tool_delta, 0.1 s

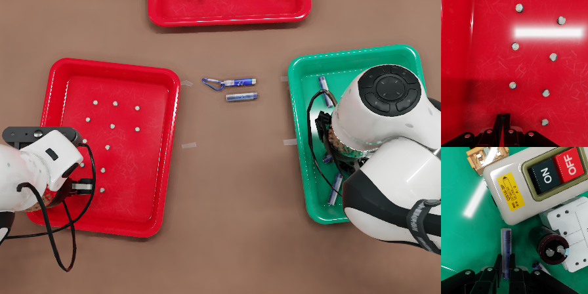R 203 845 101, 5 99 -10, 49 -11 -86, 12. L -305 847 36, 0 100 0, 100 0 0, 8. Camera 865, -2 99 14, 100 2 0

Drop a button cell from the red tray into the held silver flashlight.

R500501490500500500488 L500500500500500500494
